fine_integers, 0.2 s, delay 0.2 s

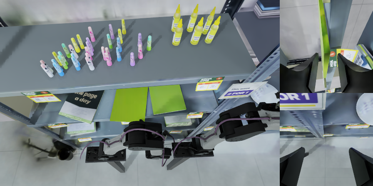R 109 -512 223, 83 -1 -56, 1 -100 3, 87. L 159 31 9, 99 1 -13, -13 -2 -99, 37. Camera -171 49 931, 50 -1 -87, -5 -100 -1
10877,-51224,22340,27601,290,14593,8700,15938,3109,862,-13251,12891,-11528,3675

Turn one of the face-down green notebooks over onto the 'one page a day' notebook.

10886,-51208,22357,27600,282,14605,8700,17157,4822,814,-13591,13542,-12046,3776
